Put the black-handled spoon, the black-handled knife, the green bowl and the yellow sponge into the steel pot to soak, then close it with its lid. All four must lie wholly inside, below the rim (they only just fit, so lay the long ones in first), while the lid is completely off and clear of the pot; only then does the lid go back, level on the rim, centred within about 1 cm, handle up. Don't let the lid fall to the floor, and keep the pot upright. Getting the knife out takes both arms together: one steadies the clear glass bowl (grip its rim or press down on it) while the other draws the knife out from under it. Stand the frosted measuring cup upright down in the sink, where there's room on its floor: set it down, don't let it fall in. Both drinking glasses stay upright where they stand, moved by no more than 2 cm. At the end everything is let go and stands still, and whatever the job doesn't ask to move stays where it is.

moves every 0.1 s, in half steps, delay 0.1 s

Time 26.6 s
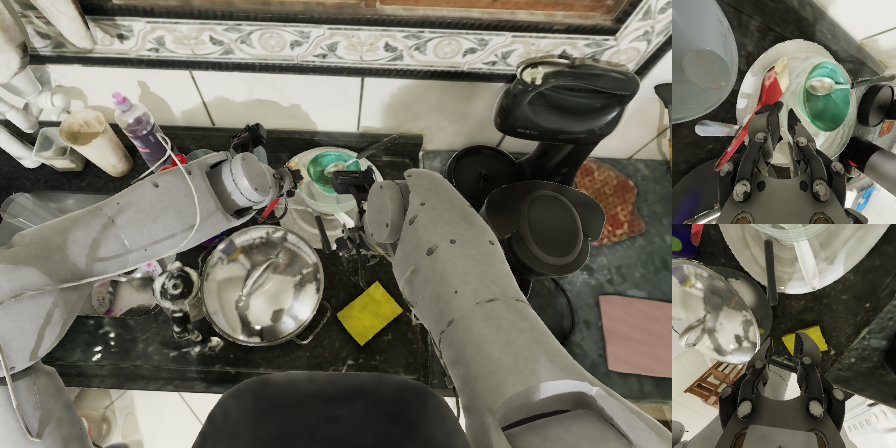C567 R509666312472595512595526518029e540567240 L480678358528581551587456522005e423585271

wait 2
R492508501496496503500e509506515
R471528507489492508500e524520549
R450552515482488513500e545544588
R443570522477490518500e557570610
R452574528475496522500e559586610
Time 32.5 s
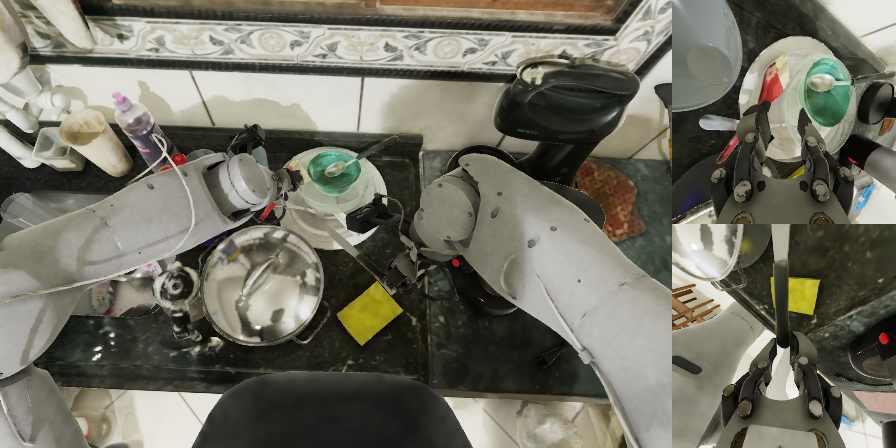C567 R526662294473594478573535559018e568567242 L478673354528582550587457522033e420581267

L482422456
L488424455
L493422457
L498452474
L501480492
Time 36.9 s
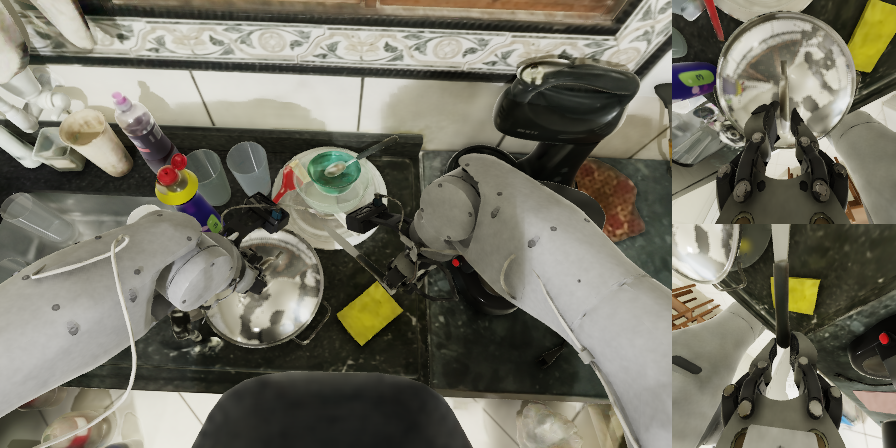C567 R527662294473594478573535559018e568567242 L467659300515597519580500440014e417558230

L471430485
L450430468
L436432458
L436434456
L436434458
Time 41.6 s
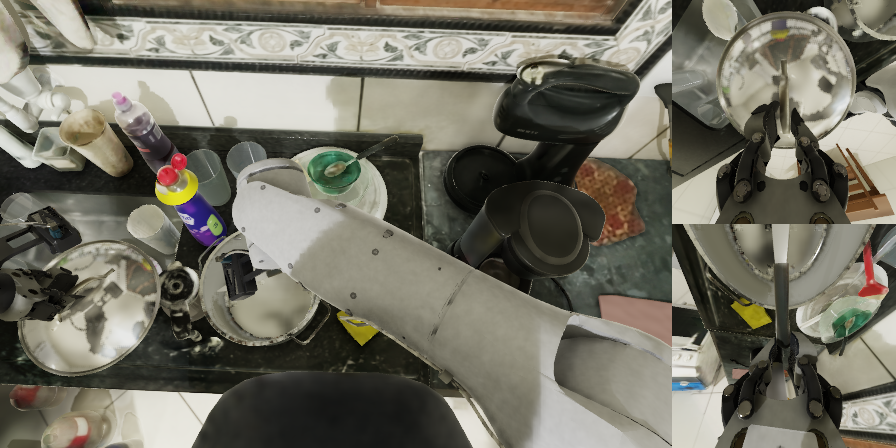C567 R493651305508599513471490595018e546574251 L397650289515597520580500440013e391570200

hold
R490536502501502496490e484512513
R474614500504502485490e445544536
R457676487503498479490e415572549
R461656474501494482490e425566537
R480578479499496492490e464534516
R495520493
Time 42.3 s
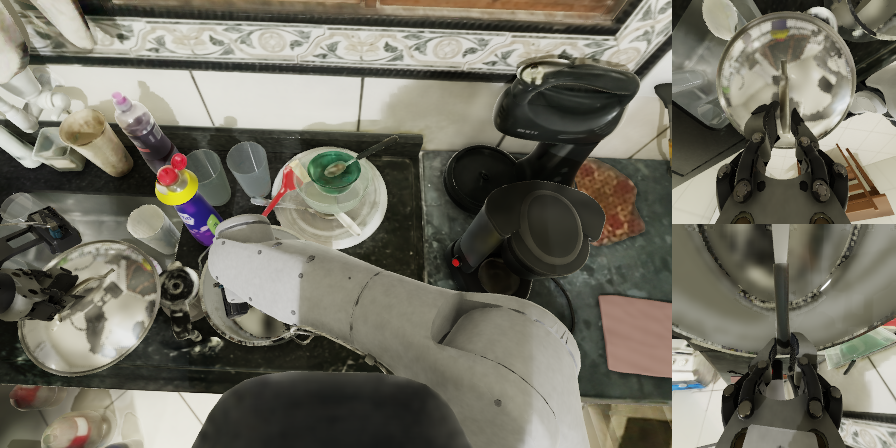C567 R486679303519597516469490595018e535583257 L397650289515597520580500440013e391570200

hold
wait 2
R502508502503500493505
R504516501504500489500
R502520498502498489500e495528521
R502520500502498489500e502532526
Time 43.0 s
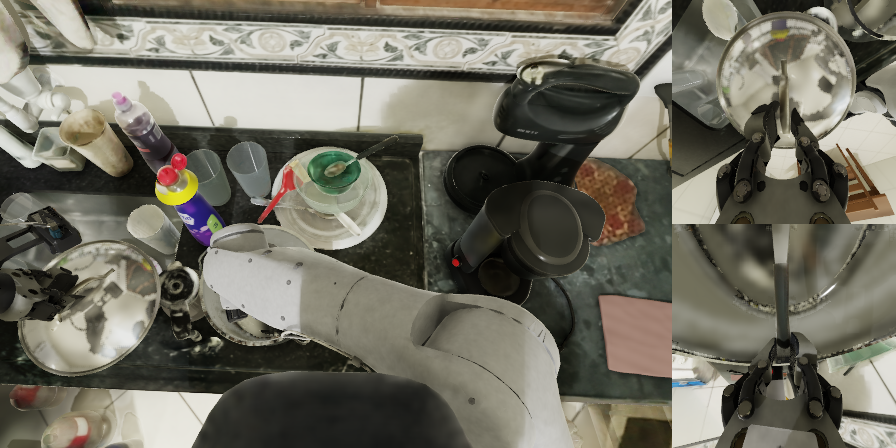C567 R487681304525595519469489594018e532585257 L397650289515597520580500440013e391570200

R497520494501500494500
R497514494
R497512494499498496500
R502512498499500494500e498520514
R502514498501500494500e501522516
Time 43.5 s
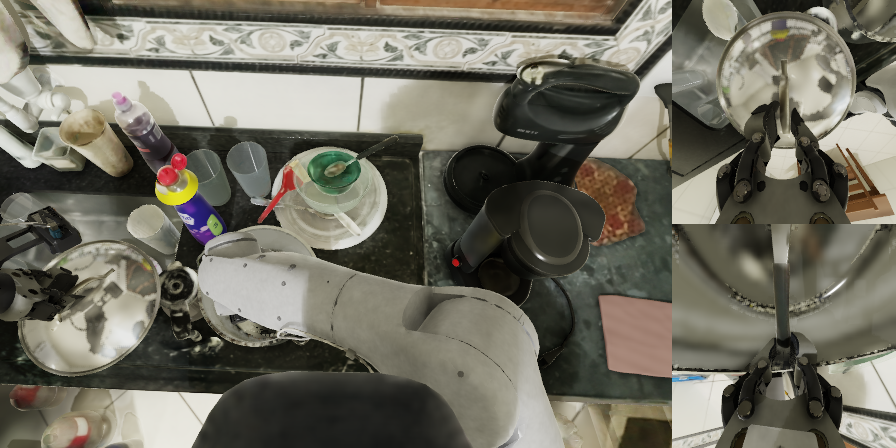C567 R487684304530593521468489594018e531589260 L397650289515597520580500440013e391570200

R499514496
R501514494499500496500
R501516496
R503516495499498496500
R503518495499498496500
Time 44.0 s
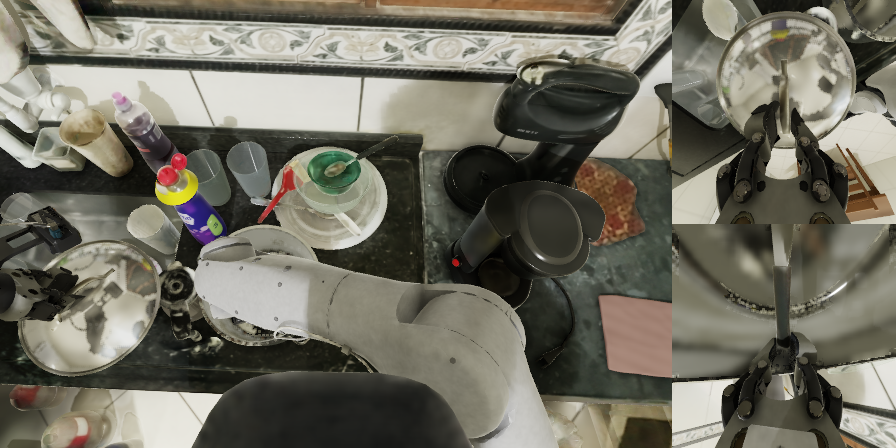C567 R487686305533592522467489594018e531592262 L397650289515597520580500440013e391570200

R503518493499500494500e497518509
R505518493e498518511
R503518491497500496500
R503518491
R503518493499500496500
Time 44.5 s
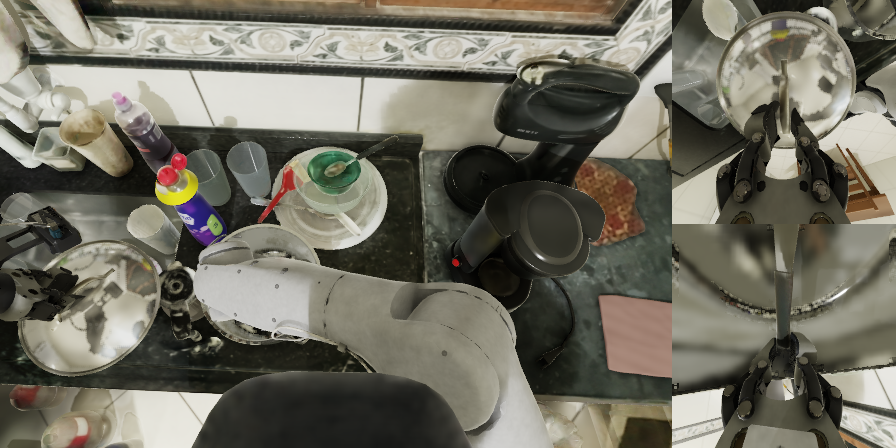C567 R488688305536590524467489594018e530594263 L397650289515597520580500440013e391570200

R503514493
R501510492
R501508492
R501508492
R501508492
R501508492
R501508492
R501508492
R501508492498498498514
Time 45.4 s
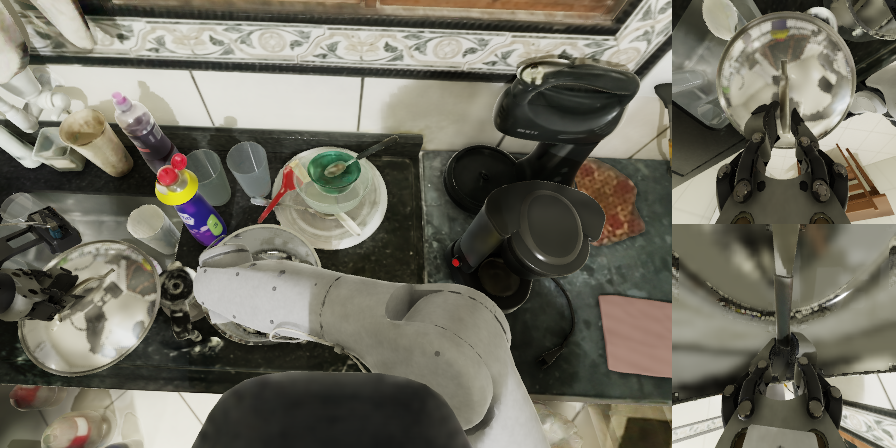C567 R488688305537590524467488594018e529595263 L397650289515597520580500440013e391570200

R501508492498498498510
R501504496498500498505
hold
hold
hold
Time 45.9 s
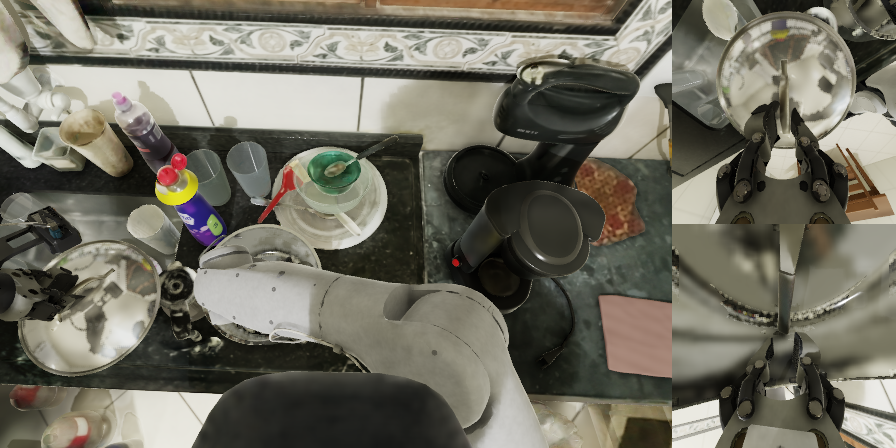C567 R488690304537590523467490594027e529595262 L397650289515597520580500440013e391570200

R485458492500500502500
R469418485
R466408502507504517500
R477422520513508530500
R491428528514512534500
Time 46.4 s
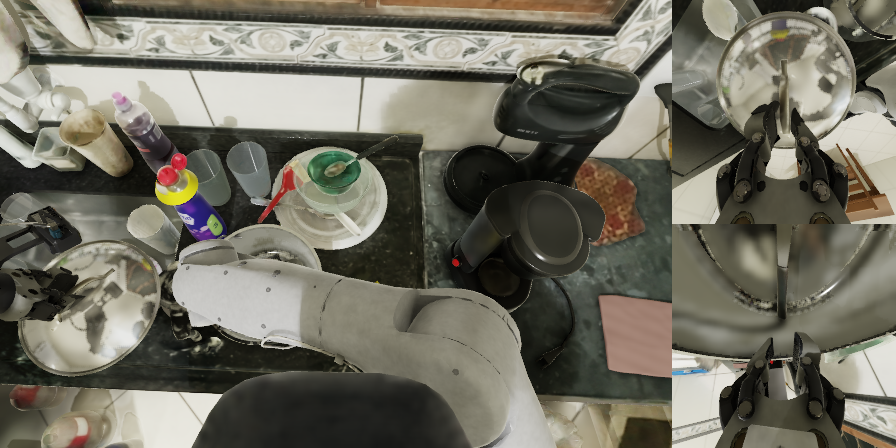C567 R483675303528593525471484594027e532589260 L397650289515597520580500440013e391570200

R493428528512512534500
R497456517508506521500e534468486
R501482508503502506500e509484490
R502496502
hold
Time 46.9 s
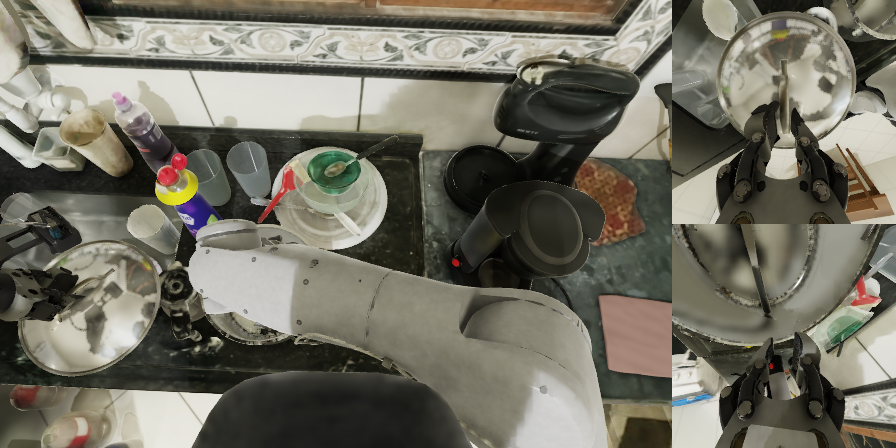C567 R482667307516594529479475594027e540582258 L397650289515597520580500440013e391570200

hold
hold
R501498506500500502500e502500500
R500498524505500505500e507500503
R502498548510500509500e509502507
R506498570512500512500e514504508
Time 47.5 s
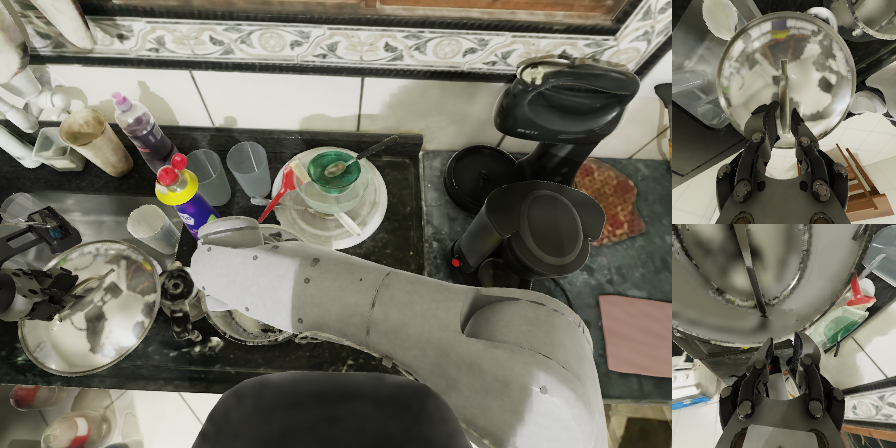C567 R481666311512594532479471593027e541582258 L397650289515597520580500440013e391570200

R511500589515498516500e518508511
R518496605517498517500e521510515
R527494613519496515500e523512516
R538494615518494513500e525512516
R548496616518492511500e527514516
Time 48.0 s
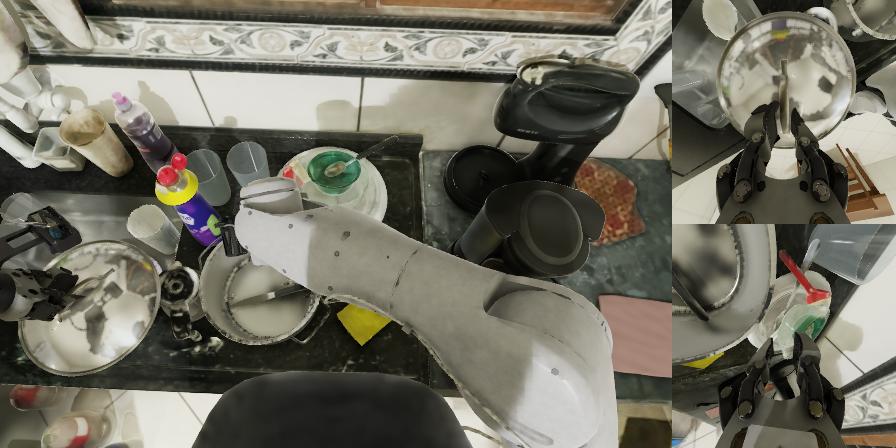C567 R485665338497588548479453586027e546584261 L397650289515597520580500440013e391570200

R558496614518490509500e529514517
R568498604515488508500e531514517
R577502592513486504500e533514515
R584508579510486498500e531516515
R588514566507488495500e529516513
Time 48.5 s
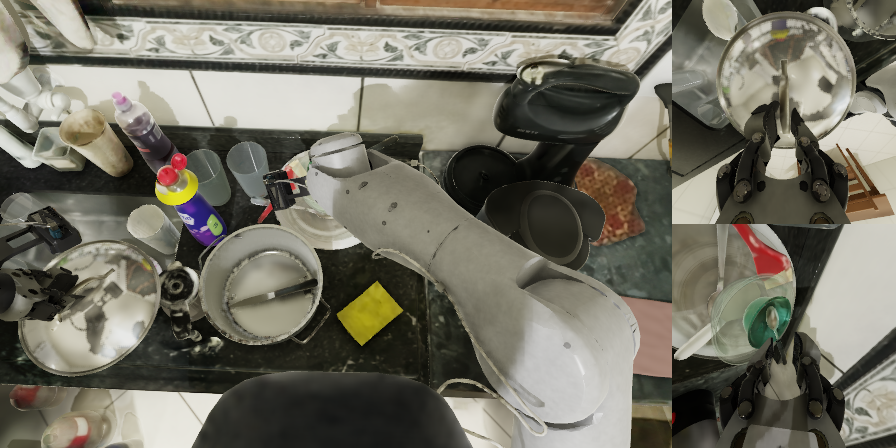C567 R501664363486580558470440574027e552587265 L397650289515597520580500440013e391570200

R586518552503488495500e528516511
R586520540501488494500e526514512
R582522529499488492500e524514510
R574522520497490492500e522512508
R563520512495494495500e517512507
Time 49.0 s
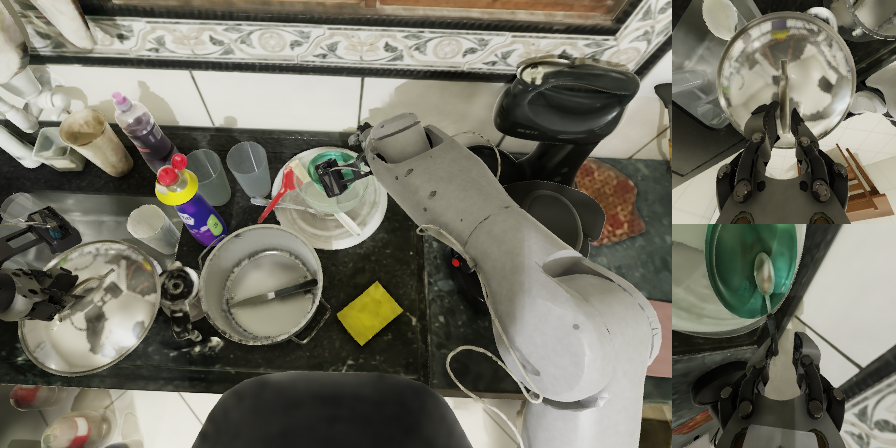C567 R520668373483580557457442569027e558590267 L397650289515597520580500440013e391570200

R548518506495496495500e513510506
R529512503e507506503
R511506502e502504502
R504504501
hold
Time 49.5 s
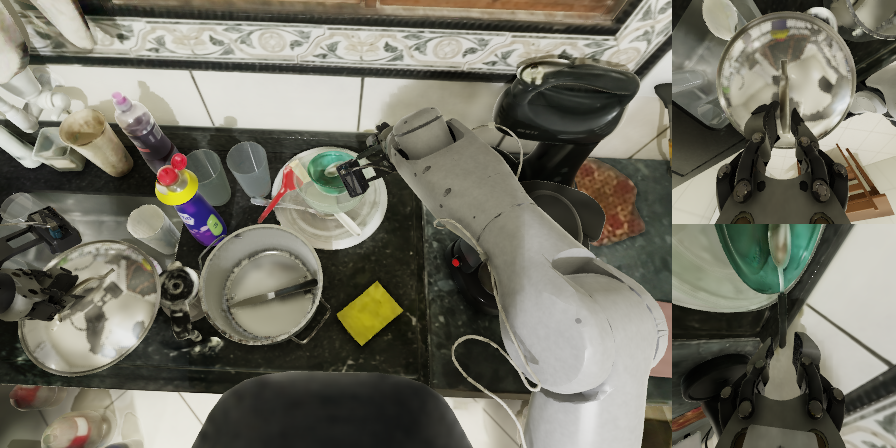C567 R527670374484582556454444569027e560591268 L397650289515597520580500440013e391570200

hold
hold
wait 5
R496518515e492522512
R488556539500498500500e479562532
R484572539e473574535
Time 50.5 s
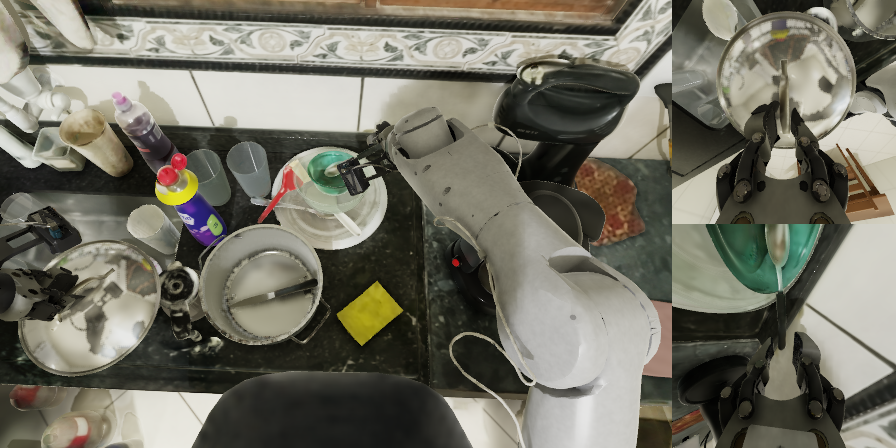C567 R526673378483581556454443568027e559594269 L397650289515597520580500440013e391570200

R491550516e483544519
R496514503
hold
hold
hold
R500498500500498498473
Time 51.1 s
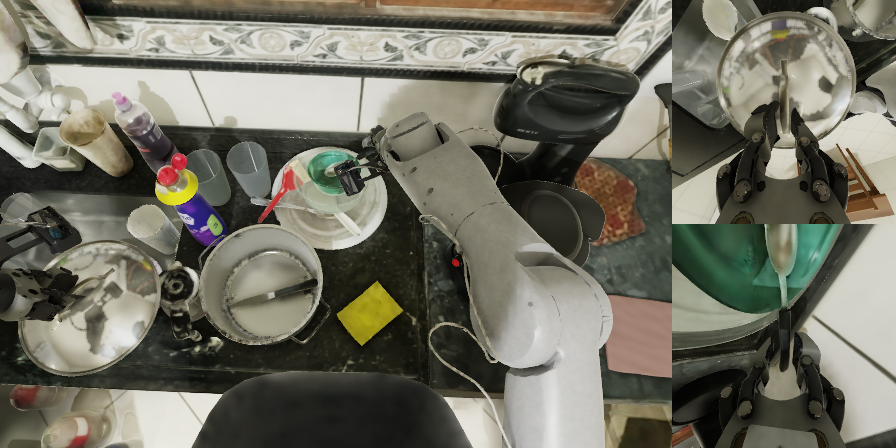C567 R525680380484582555454444569027e557602273 L397650289515597520580500440013e391570200

R500498500500498500473
R500500500500500500486
R500500500500500500487
R500500500500500500487
R503462491
R505424483
R502402475495500497490
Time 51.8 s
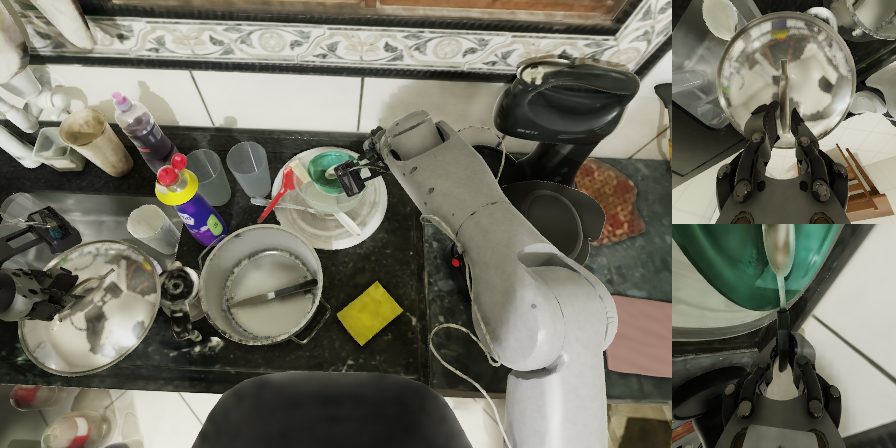C567 R526674378484583554453445569014e556598271 L397650289515597520580500440013e391570200

R498406464487500494490
R491410459485500494490
R489408461487500494490
R490442479495498497490
R494476499
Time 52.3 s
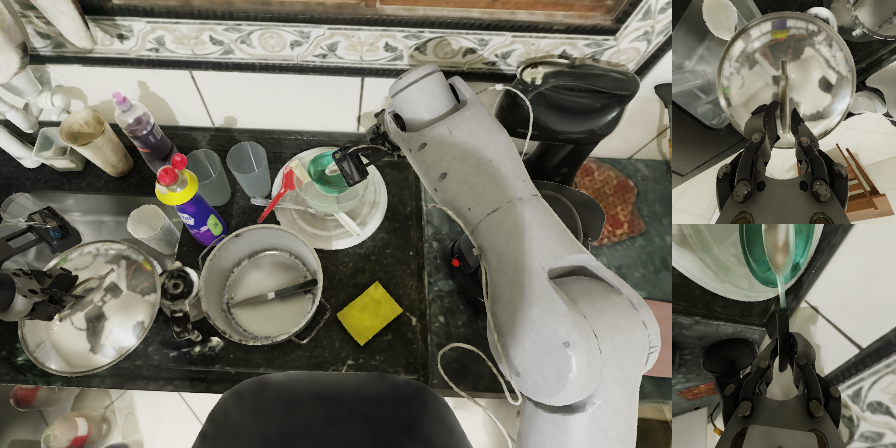C567 R525653368488589544451456575014e555588266 L397650289515597520580500440013e391570200

Re489498498
Re489498498
hold
hold
hold
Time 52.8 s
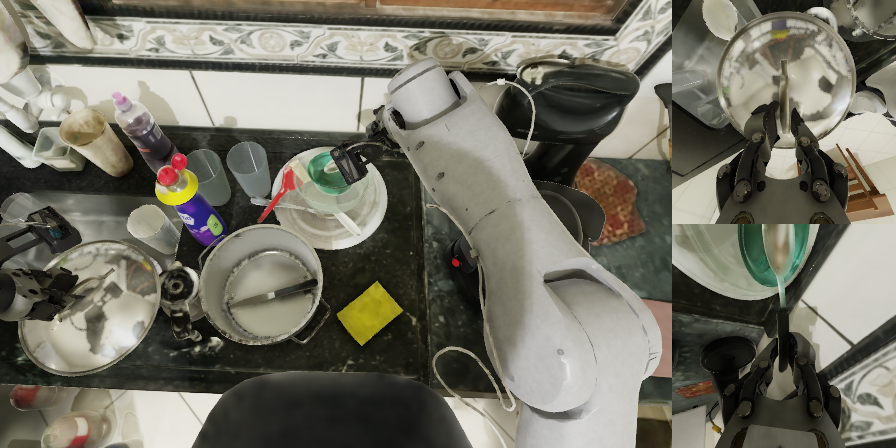C567 R525654368488589544450456575014e554587265 L397650289515597520580500440013e391570200

hold
hold
hold
hold
hold
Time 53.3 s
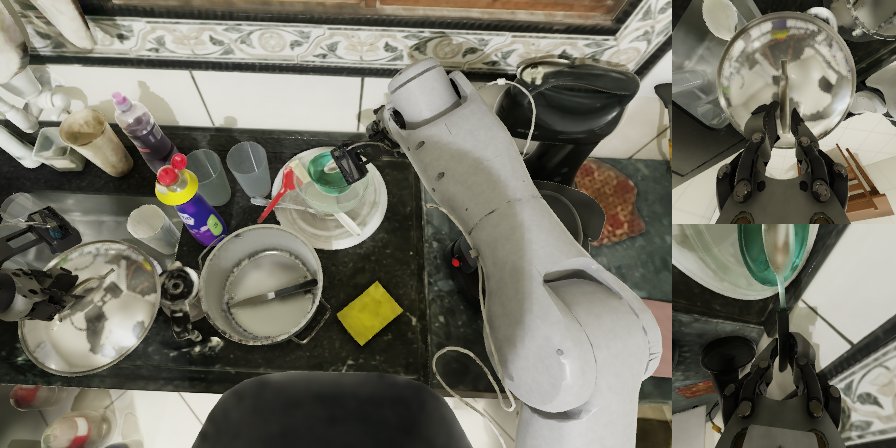C567 R525654368488589544450456575014e554587265 L397650289515597520580500440013e391570200

R496500499e498500500
R487500498500502502490e496500499
R475500496501504504490e496498499
R462498490501506506490e493498497
R451498486499506508490e491496495
R444500481497506509490e489496496
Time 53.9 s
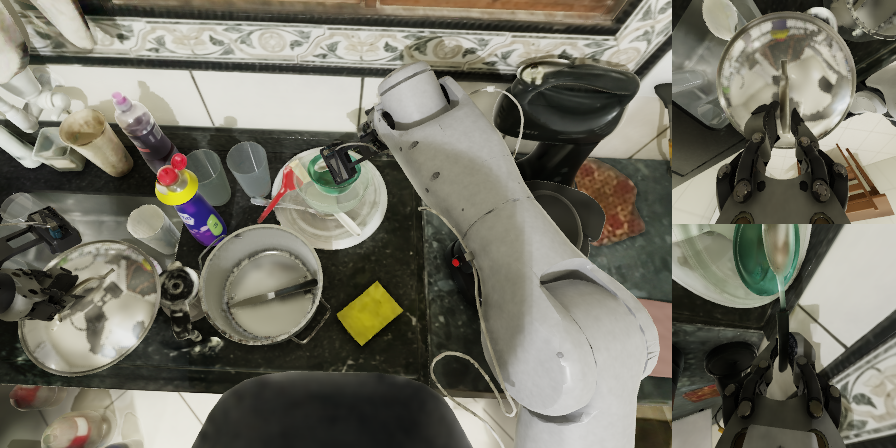C567 R518653367486588545456454577014e552586264 L397650289515597520580500440013e391570200

R439502474495510509490e489494494
R435504462493510509490e488492492
R431506453491510508490e488490492
R431508443489510506490e486492492
R430510433485510505490e486490490
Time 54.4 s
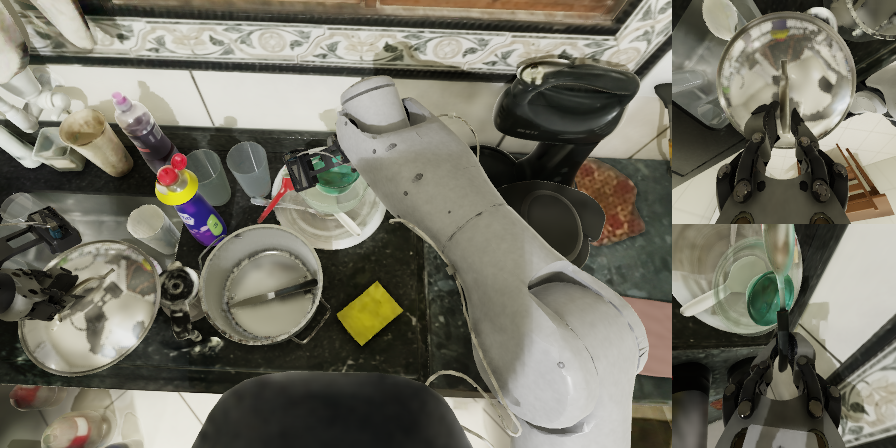C567 R502655357484590541468456584014e549585263 L397650289515597520580500440013e391570200

R434512422482508503490e484492491
R437514413480506499490e486490490
R443514404477506496490e484492491
R448512395477504494490e486492490
R453510392476500492490e486492490
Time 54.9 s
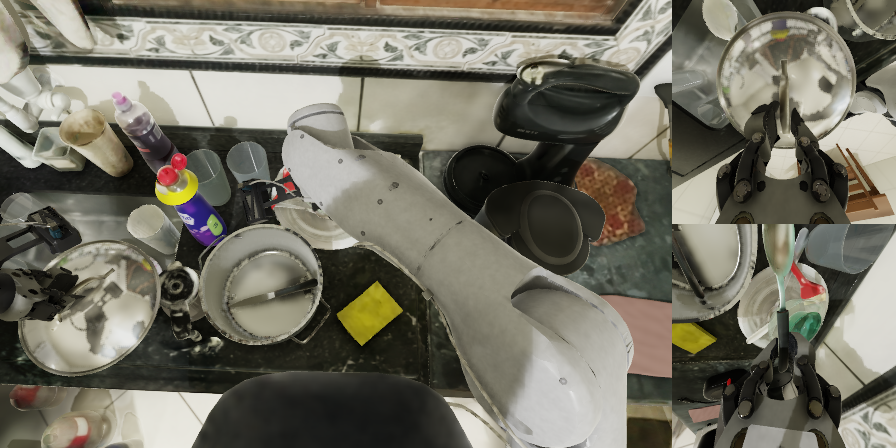C567 R488658334489596524476474593014e546583260 L397650289515597520580500440013e391570200

R462508393474498492490e486492490
R470506398476496490490e486494492
R477502402478494488490e488494492
R481500410480492489490e491496493
R487498423484492491490e493496493
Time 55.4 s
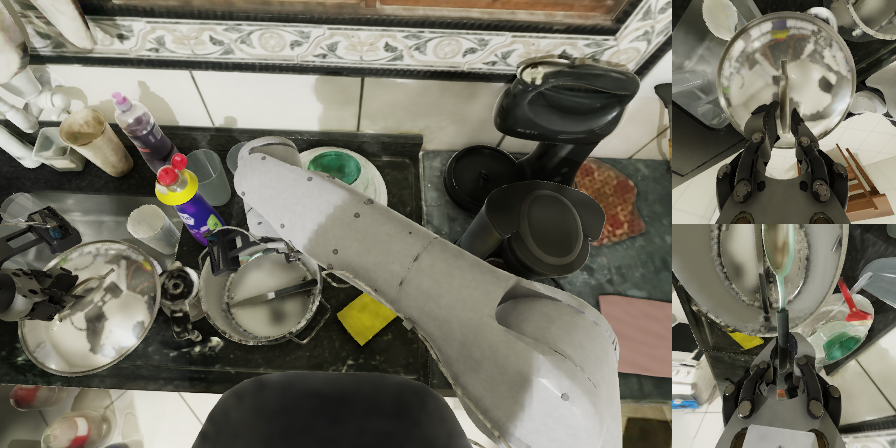C567 R481659309497600503472497596014e543581258 L397650289515597520580500440013e391570200

R494498438486494492490e495496495
R496498454491494493490e495498497
R498498474495496497490e496498499
R498498488e498500498
hold
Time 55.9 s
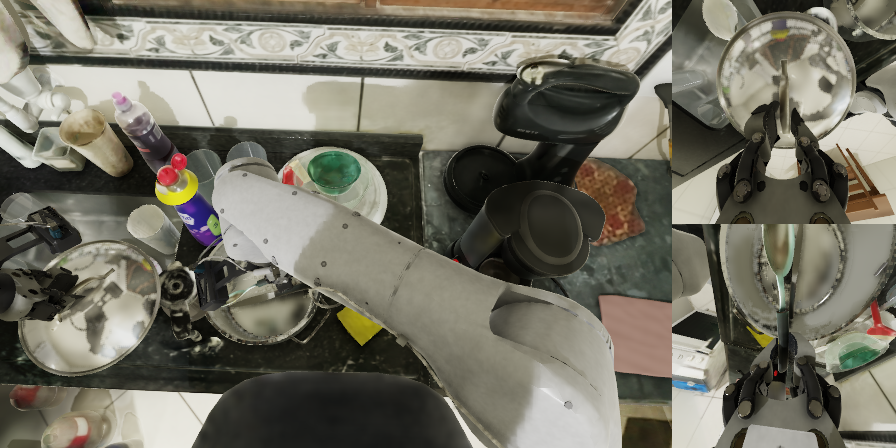C567 R480659299502600495468505595014e542581257 L397650289515597520580500440013e391570200

hold
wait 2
R498516502498502500490e499508506
R497558507496504503490e501524520
R497610509495504507490e504542536
R498646498493502509490e508556545
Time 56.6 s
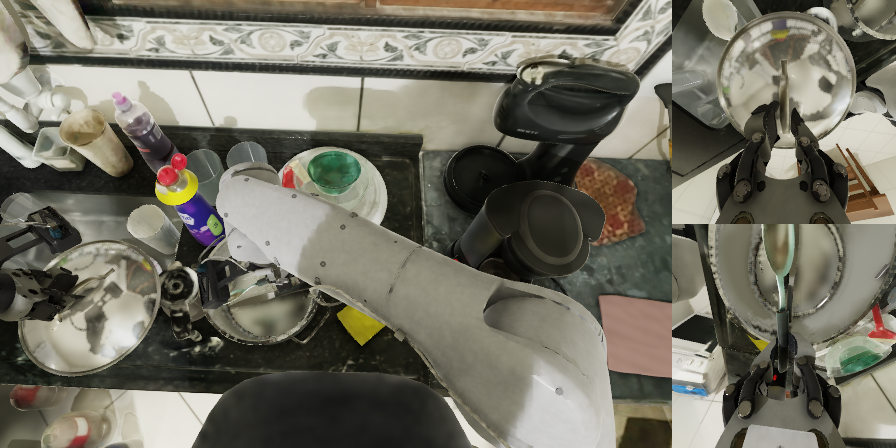C567 R479669300499600495470504595014e542584260 L397650289515597520580500440013e391570200

R498652488492500512490e510562545
R496632478492496512490e508556537
R501588480493496507490e506538523
R502538487e504518510
R502510498
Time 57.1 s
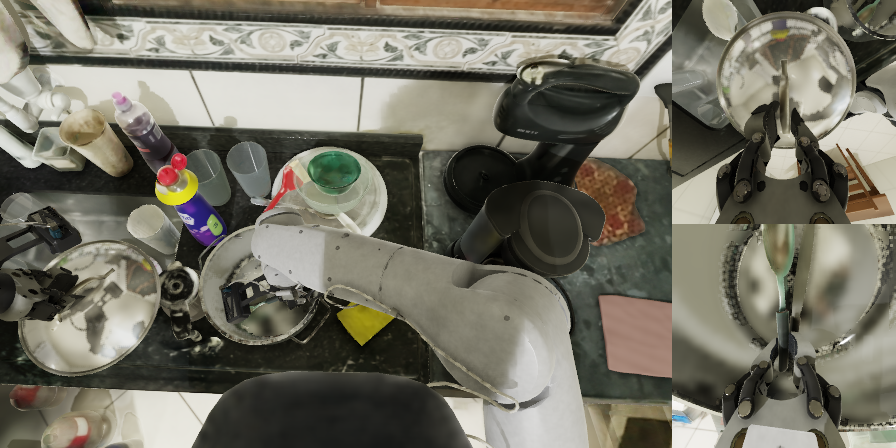C567 R478695298491599491468505595014e544594268 L397650289515597520580500440013e391570200

hold
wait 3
R500502500500500500514
R500502500500500500514
R500500500500500500511
hold
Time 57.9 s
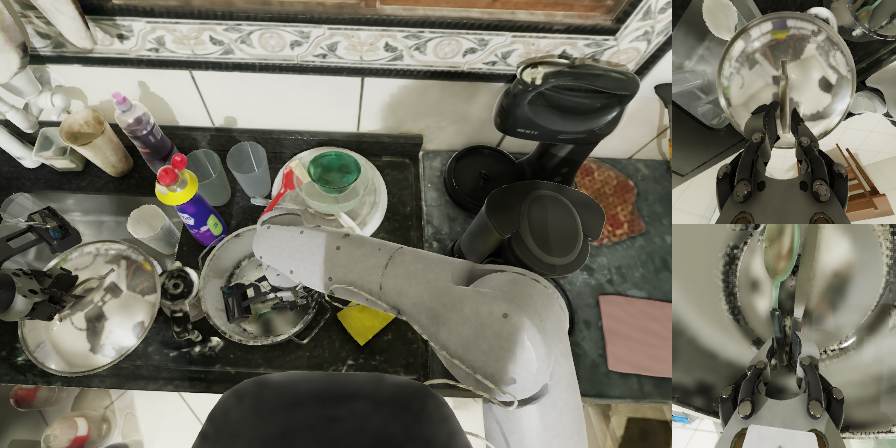C567 R478695298491599491468506595026e544595268 L397650289515597520580500440013e391570200

hold
hold
hold
R499460506
R498422513
R490406526511508502500
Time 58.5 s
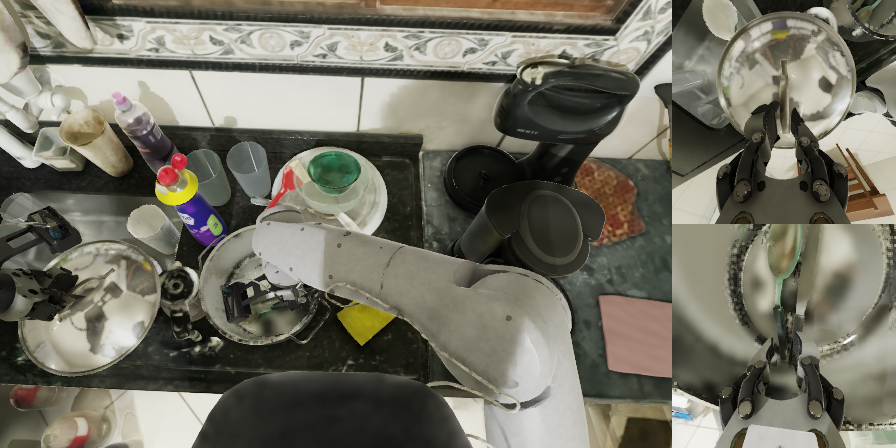C567 R478688298492599490468507594026e544592267 L397650289515597520580500440013e391570200

R491416528518516501500e519466483
R492426526522520500500e517468483
R490432522521522503500
R492432522522522500500
R492432524524522498500
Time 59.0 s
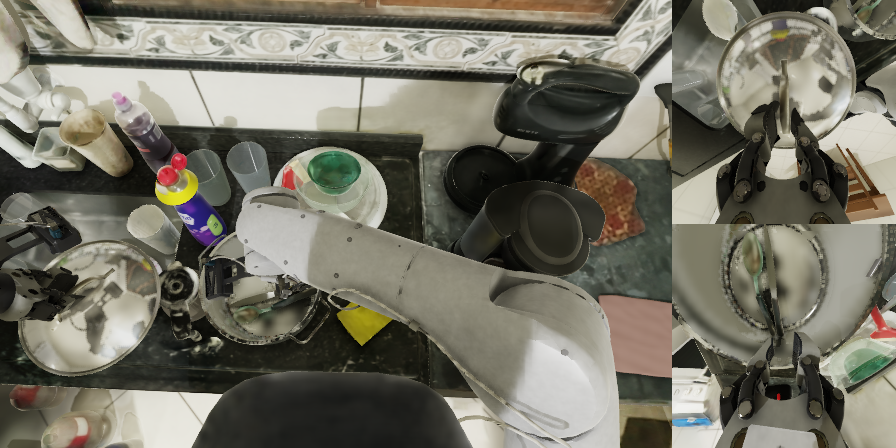C567 R476670306491599510488489599026e546584262 L397650289515597520580500440013e391570200

R492460512514512498500
R494486501e500498498
Re505504505
hold
hold
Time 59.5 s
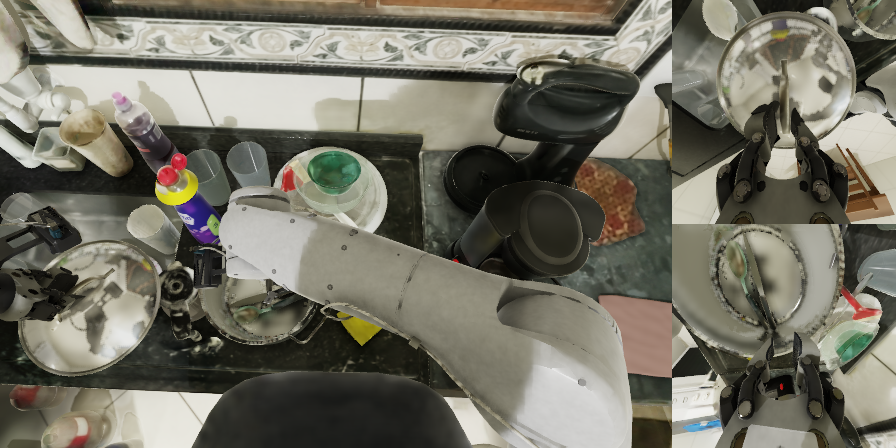C567 R476665307493598516493483598026e546582260 L397650289515597520580500440013e391570200

hold
R507502527501502506500e507504505
R533504598503512516500e519518519
R578510673506524523500e532534533
R620516705510530525500e541544540
R636520682511528518500e539544536
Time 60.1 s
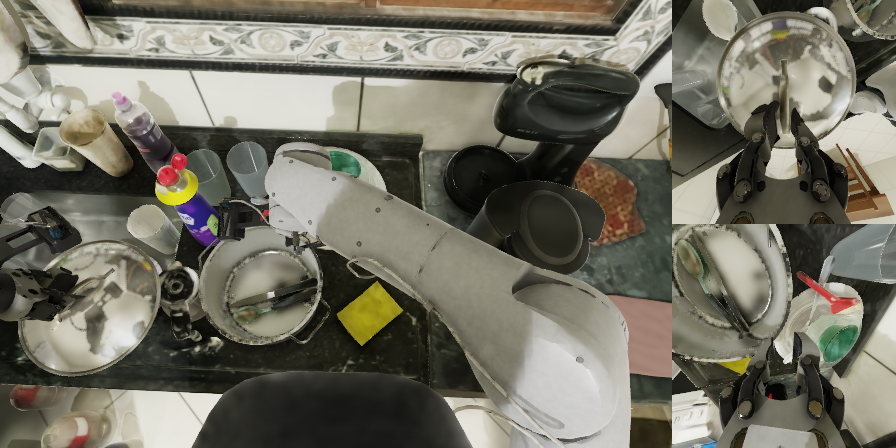C567 R487666336480595522507478597026e550586263 L397650289515597520580500440013e391570200

R607518616508520509500e528532524
R550510546503508504500e512516510
R509504507
hold
hold
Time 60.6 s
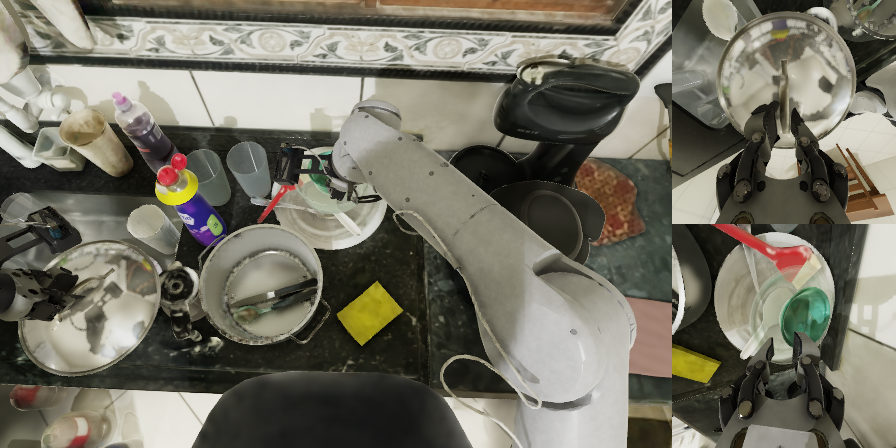C567 R501668351477593527516476596026e554592268 L397650289515597520580500440013e391570200

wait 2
R497524507e491516510
R487566518500500498500e477546522
R485580519e472556527
R487550504e482534515
R494514501
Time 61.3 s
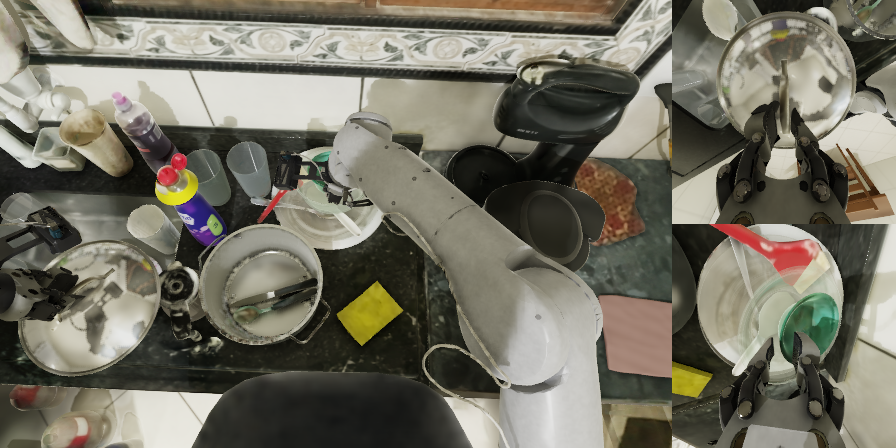C567 R499679353478594527516476596026e551597270 L397650289515597520580500440013e391570200

hold
hold
hold
R498500500500500498474
R498500500500500498474
R498502498500500500486
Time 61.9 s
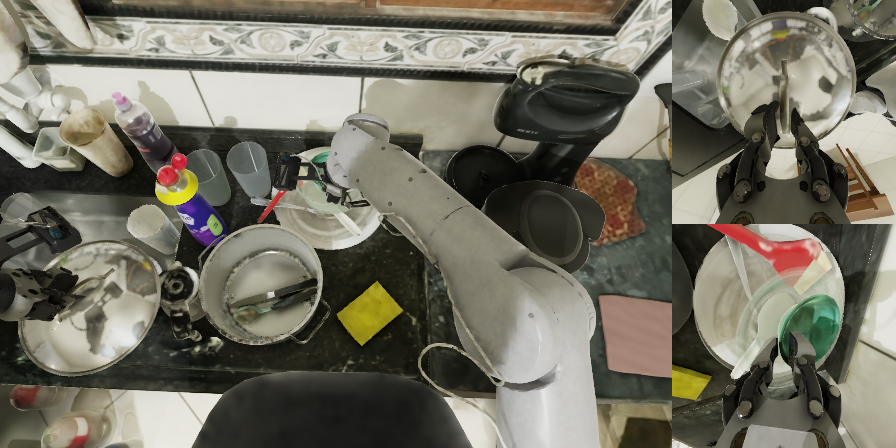C567 R499679354479594527516476596008e551598271 L397650289515597520580500440013e391570200

R500502498498500500493
R502502498498500500493
R502502500500500500493
R499466494
R498428486504500499493
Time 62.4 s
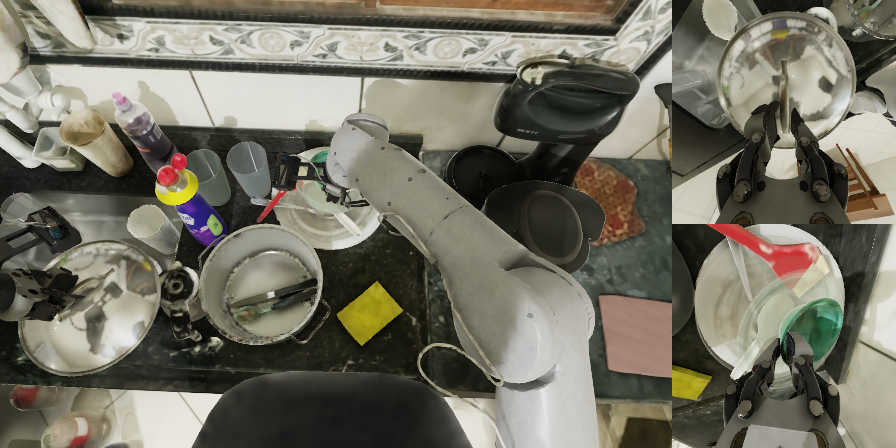C567 R499678352479594526516477596008e551595269 L397650289515597520580500440013e391570200

R493402483516498501493
R490400477525496502493
R488404467527494502493
R488404467527496504493
R495438481514498502493
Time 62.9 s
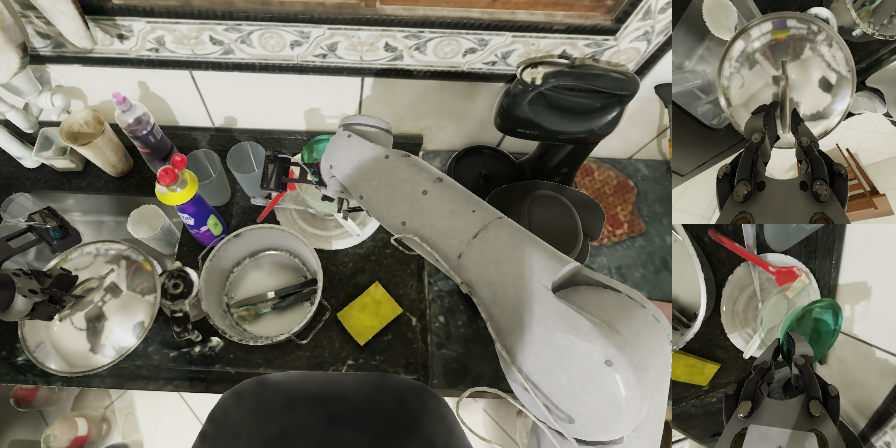C567 R496656346476587542514460591008e555581261 L397650289515597520580500440013e391570200

R499472494
R502494502
R500494502
R500494502
R500494502
R500494502
R500496502
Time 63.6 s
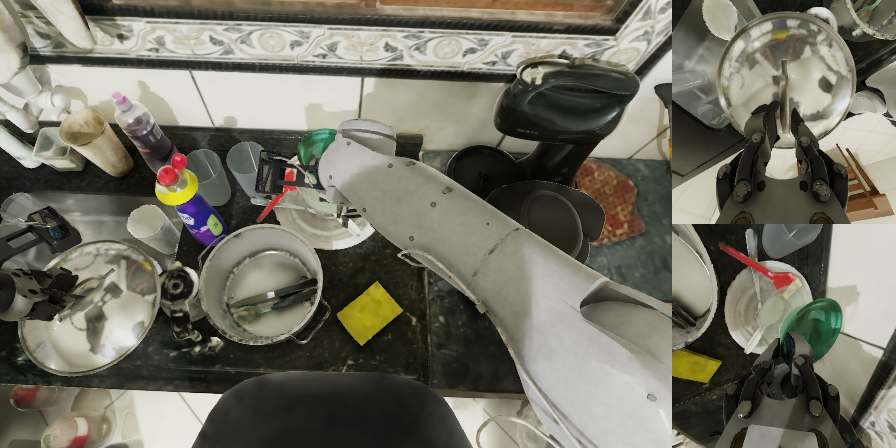C567 R496653345476587544513458590008e557577257 L397650289515597520580500440013e391570200

hold
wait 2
R488504490e500500500
R453514459501496496493e492500499
R410528414501492494493e484502501
R380534368499488492493e476504502
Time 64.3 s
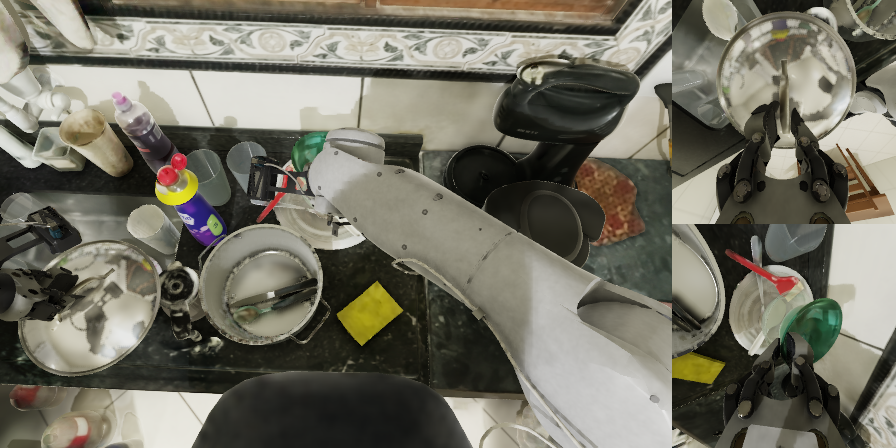C567 R488654338478586546512456589008e555577257 L397650289515597520580500440013e391570200

R375532335498486490493e472504503
R386522321498486490493e470506501
R411514322499486492493e474504500
R440506352499488496493e480504501
R465504404500492498493e488504502
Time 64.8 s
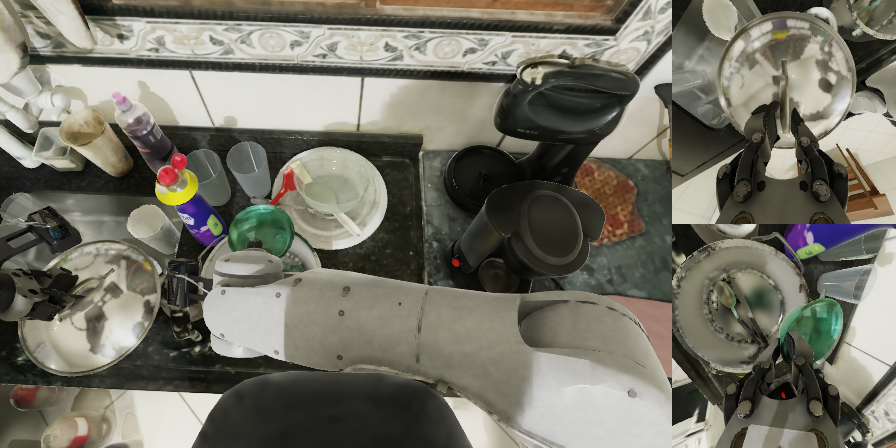C567 R464658298481588544501455589008e550578257 L397650289515597520580500440013e391570200

R487504460e494504501
R496504489
R500504498
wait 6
R495540505e483512509
R487628518498502498493e449538523
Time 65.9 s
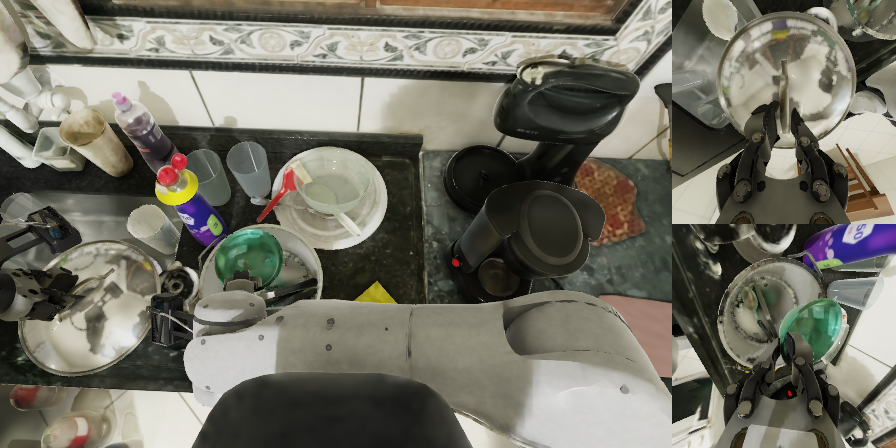C567 R462661294480587544500455589008e546580258 L397650289515597520580500440013e391570200

R493696519e422562531
R504670510499498496493e433556524
R506582499e469528509
R502520500
R501506496
